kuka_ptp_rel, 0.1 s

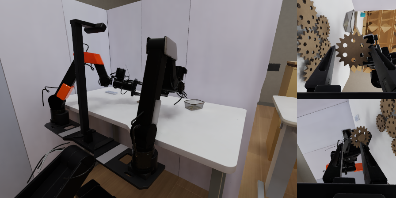R joints 4 105 -34 -56 59 87, 360 -157 131, 42 89 -18, -30 -5 -95, 31. L joints -48 119 -52 -59 -6 -82, 358 -70 99, 57 -78 -25, 8 -24 97, 60. Camera -358 -608 306, 78 56 -28, 58 -81 0

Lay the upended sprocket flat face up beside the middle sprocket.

R: PTP_REL {A1 -1.11, A2 -0.94, A3 -2.78, A4 7.99, A5 -0.86, A6 -5.20}
R: GRIP(26.1)
L: PTP_REL {A1 0.18, A2 -1.58, A3 -1.11, A4 7.35, A5 -0.62, A6 8.77}
L: GRIP(44.3)
